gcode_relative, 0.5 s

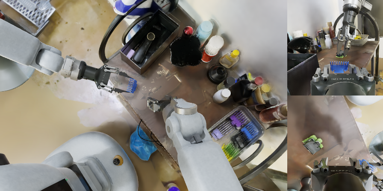R 446 102 46, 7 47 -88, -87 46 18, 62. L 385 199 58, 63 -74 -23, -77 -62 -14, 50. Camera 306 -6 962, 11 15 -98, 82 -57 0

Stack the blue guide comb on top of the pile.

T1 G91 G1 X-12.7 Y18.6 Z-3.0 A5.8 B-6.3 C18.1 S61.6
T2 G91 G1 X0.0 Y0.0 Z0.0 A0.0 B0.0 C0.0 S37.6
